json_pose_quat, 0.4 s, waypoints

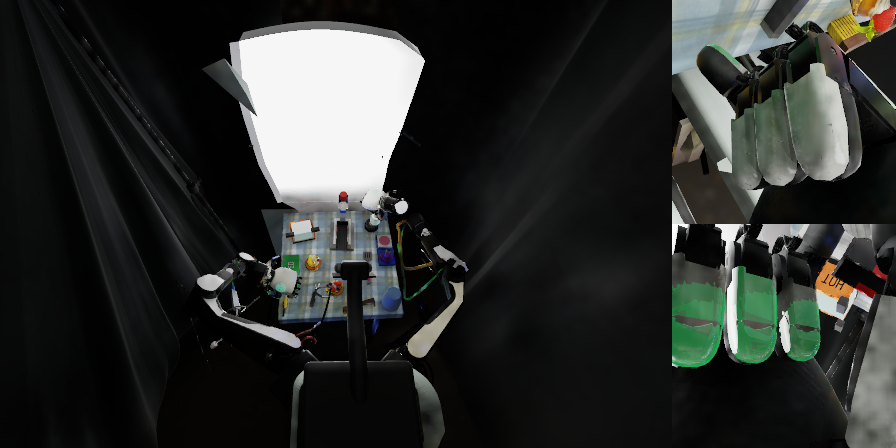R 605 -145 137, -17 18 -97, -74 -68 0, 15, tips 50 97 67, 58 65 76, 27 85 -5, 45 78 -12, 57 80 -32. L 279 240 44, -52 6 -85, -11 -99 -1, 23, tips 37 -98 72, 40 -53 78, 18 -76 6, 34 -76 -8, 48 -75 -21. Camera -171 38 1256, 55 -1 -84, -1 -100 0
{"right": {"position": [0.605, -0.145, 0.137], "rotation": [0.050, -0.908, 0.399, 0.116], "gripper": 0.015, "thumb": [0.050, 0.097, 0.067], "index": [0.058, 0.065, 0.076], "middle": [0.027, 0.085, -0.005], "ring": [0.045, 0.078, -0.012], "little": [0.057, 0.080, -0.032]}, "left": {"position": [0.279, 0.240, 0.044], "rotation": [0.019, -0.960, 0.052, 0.273], "gripper": 0.023, "thumb": [0.037, -0.098, 0.072], "index": [0.040, -0.053, 0.078], "middle": [0.018, -0.076, 0.006], "ring": [0.034, -0.076, -0.008], "little": [0.048, -0.075, -0.021]}}

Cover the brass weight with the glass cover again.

{"right": {"position": [0.624, -0.141, 0.127], "rotation": [0.052, -0.896, 0.427, 0.112], "gripper": 0.000}, "left": {"gripper": 0.029, "thumb": [0.037, -0.097, 0.072], "index": [0.040, -0.054, 0.078]}}
